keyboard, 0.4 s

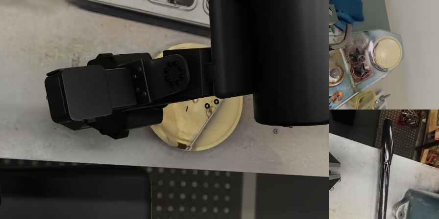R 144 675 65, -43 90 -9, -21 0 98, 11. L -221 391 107, 31 57 76, 92 0 -38, 107. Camera 699, 36 93 9, 93 -36 0

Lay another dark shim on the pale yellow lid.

R> d1 f5 w1
